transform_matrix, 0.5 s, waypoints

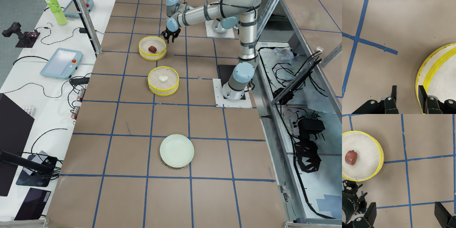R 496 -223 339, 0 0 -100, -9 -100 0, 89. L 452 -48 96, 0 0 -100, 95 31 0, 37. Camera 469 1130 1012, -3 -49 -87, -100 -2 5
right matrix: 0.996 -0.093 0.003 0.496 -0.093 -0.996 0.000 -0.223 0.003 0.000 -1.000 0.339; gripper: 0.089
left matrix: -0.314 0.949 0.004 0.452 0.949 0.314 -0.001 -0.048 -0.003 0.003 -1.000 0.096; gripper: 0.037

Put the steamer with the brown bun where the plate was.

left matrix: 0.002 1.000 0.003 0.488 1.000 -0.002 -0.001 -0.033 -0.001 0.003 -1.000 0.084; gripper: 0.036
